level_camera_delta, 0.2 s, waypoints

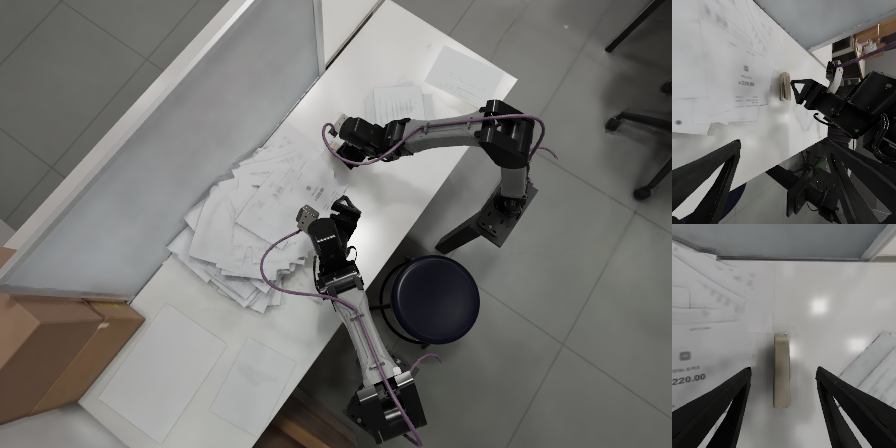R 25 1083 461, -45 82 35, 60 0 80, 64. L 2 972 235, 6 63 78, 38 -74 56, 88. Camera 1166, 0 98 21, 100 0 0

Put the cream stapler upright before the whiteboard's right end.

R495530501500499499488 L500500500500500500502
